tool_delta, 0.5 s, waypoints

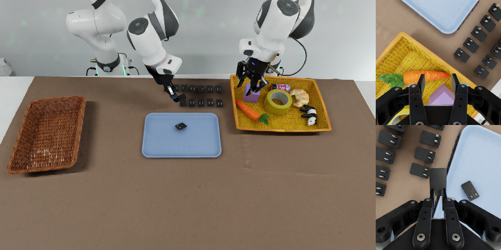R -36 774 698, 32 95 0, 32 -11 -94, 15. L 244 715 695, -17 99 -3, -61 -8 79, 48. Camera 868, 2 81 58, 100 -2 0

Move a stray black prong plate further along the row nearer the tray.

R498486505507490455485 L512504506499500500499
